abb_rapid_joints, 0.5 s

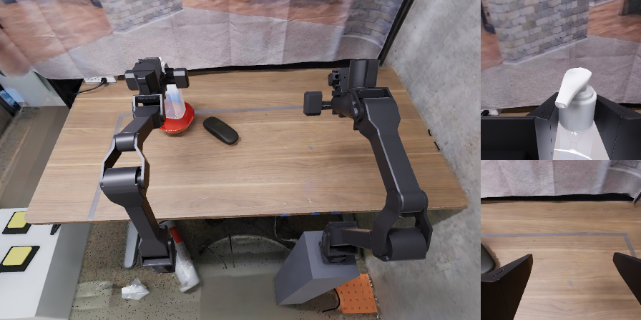R joints 0 69 74 -43 -1 0, 354 -248 294, 79 2 -61, 2 -100 0, 85. L joints 0 101 71 25 -1 0, 553 257 271, 100 2 -10, 2 -100 0, 25. Camera -191 41 834, 55 -3 -84, -6 -100 0
T_ROB_R: MoveAbsJ [-0.2,68.9,74.4,-42.8,-1.0,-0.5], vmax, fine, tool0;
T_ROB_R: g_MoveTo 84.8;
T_ROB_L: MoveAbsJ [0.5,101.5,70.8,25.3,-0.7,0.2], vmax, fine, tool0;
T_ROB_L: g_MoveTo 25.1;

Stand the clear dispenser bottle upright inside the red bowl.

T_ROB_L: MoveAbsJ [0.2,103.9,66.4,32.2,-1.5,0.0], vmax, fine, tool0;
T_ROB_L: g_MoveTo 7.6;
